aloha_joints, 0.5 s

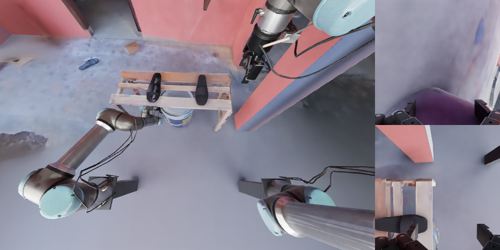R joints 107 -83 74 -82 -90 -69, 482 -217 810, 0 1 -100, -100 6 0, 88. L joints 71 15 45 -193 -126 105, 774 212 56, 33 -73 -59, 51 -39 77, 87. Camera 104 4 1178, 38 1 -92, 1 -100 -1
[1.242, 0.264, 0.787, -3.370, -2.197, 1.828, 0.99, 1.864, -1.442, 1.298, -1.432, -1.570, -1.213, 1.00]

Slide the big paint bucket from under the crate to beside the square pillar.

[1.225, 0.259, 0.785, -3.385, -2.205, 1.815, 1.00, 1.864, -1.442, 1.298, -1.432, -1.570, -1.213, 1.00]
